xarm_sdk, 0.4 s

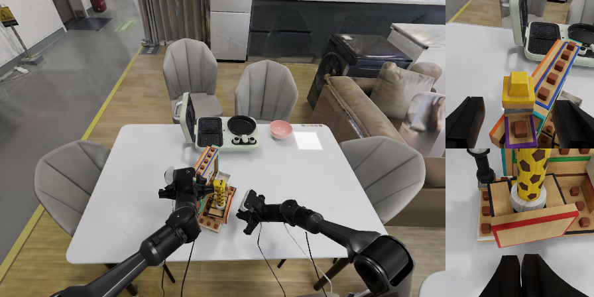R 311 -19 112, 34 64 -69, 89 -46 1, 0. L 333 166 302, 89 10 -44, 12 -99 1, 53. Camera -74 79 875, 69 -4 -73, -3 -100 2
right.set_servo_cartesian([311.0, -18.9, 112.5, 179.0, -46.2, 63.3])
right.set_gripper_position(0)
left.set_servo_cartesian([333.5, 166.0, 302.0, 178.4, -63.6, 8.0])
left.set_gripper_position(536)

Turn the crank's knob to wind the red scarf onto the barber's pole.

right.set_servo_cartesian([305.5, -15.5, 99.9, 180.2, -44.6, 64.4])
left.set_servo_cartesian([333.4, 166.0, 302.0, 178.2, -63.5, 8.2])
left.set_gripper_position(539)
